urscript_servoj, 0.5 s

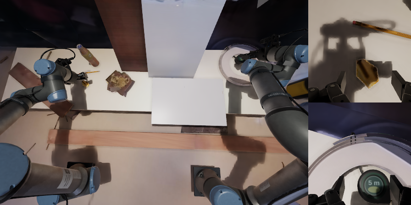R joints -105 -137 -75 -29 110 -31, 814 -666 94, 54 20 -82, 35 -94 0, 68. L joints -74 -113 -110 -36 92 -8, 616 446 56, 19 9 -98, 40 -92 0, 68. Camera 310 -87 842, 21 3 -98, 3 -100 -2
servoj([-1.8315, -2.3834, -1.3031, -0.5049, 1.9147, -0.5433]) # right
rq_move(56) # right
servoj([-1.2946, -1.9709, -1.9139, -0.6200, 1.6054, -0.1483]) # left
rq_move(56) # left

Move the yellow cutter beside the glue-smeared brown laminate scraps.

servoj([-1.2952, -2.0003, -1.9276, -0.5776, 1.6065, -0.1496]) # left
